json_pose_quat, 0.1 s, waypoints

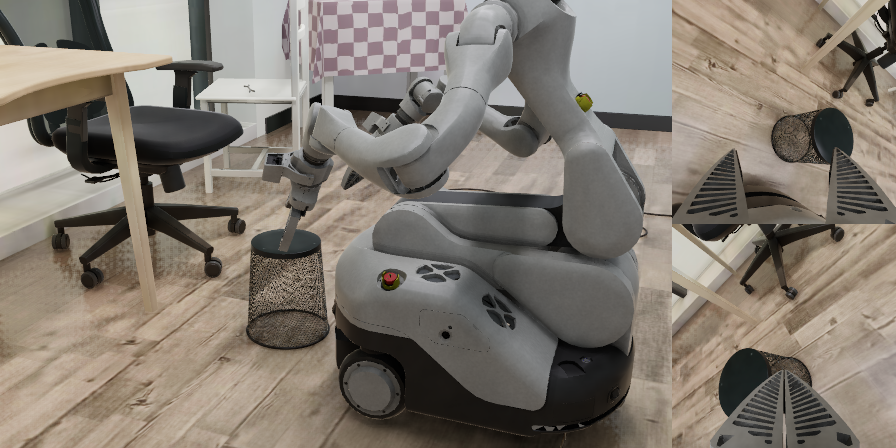R 462 -297 390, 61 19 -77, -39 -77 -50, 0. L 440 135 416, 44 -34 -83, 27 -83 48, 119. Camera -302 1663 1040, 35 -87 -34, -93 -38 0
{"right": {"position": [0.462, -0.297, 0.390], "rotation": [0.190, -0.899, 0.277, -0.280], "gripper": 0.000}, "left": {"position": [0.440, 0.135, 0.416], "rotation": [0.219, 0.938, 0.187, 0.193], "gripper": 0.119}}

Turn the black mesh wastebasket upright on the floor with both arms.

{"right": {"position": [0.492, -0.308, 0.366], "rotation": [0.204, -0.888, 0.315, -0.266]}, "left": {"position": [0.490, 0.190, 0.371], "rotation": [0.165, 0.901, 0.391, 0.088]}}
